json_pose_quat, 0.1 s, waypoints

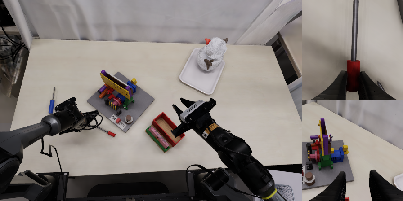R 235 -159 303, 77 44 -47, 58 -78 22, 27. L 241 207 56, 19 10 -98, 53 -85 2, 13. Camera -3 0 859, 41 -11 -91, -2 -99 11
{"right": {"position": [0.235, -0.159, 0.303], "rotation": [0.071, -0.794, -0.322, -0.511], "gripper": 0.027}, "left": {"position": [0.241, 0.207, 0.056], "rotation": [0.020, -0.956, -0.273, -0.105], "gripper": 0.013}}

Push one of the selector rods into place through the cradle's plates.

{"right": {"position": [0.260, -0.130, 0.294], "rotation": [0.031, -0.734, -0.408, -0.542], "gripper": 0.039}, "left": {"position": [0.256, 0.195, 0.073], "rotation": [0.019, -0.979, -0.163, -0.117], "gripper": 0.000}}
